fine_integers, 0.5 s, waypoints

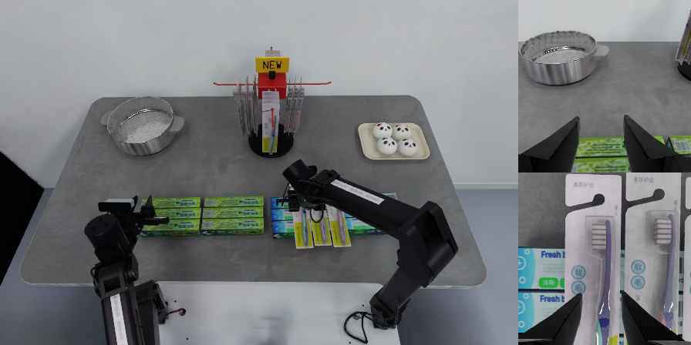R 297 -104 80, 34 2 -94, 6 -100 0, 30. L 236 329 208, 94 0 -35, 1 -100 0, 33. Camera -153 3 918, 56 3 -83, 2 -100 -2
29691,-10448,7987,-30853,-958,-5399,2977,23643,32886,20771,-25768,-100,-17968,3341

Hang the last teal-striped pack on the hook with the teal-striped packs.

30293,-10252,6416,-30801,-962,-5214,2995,23659,32918,20768,-25764,-204,-17921,3386
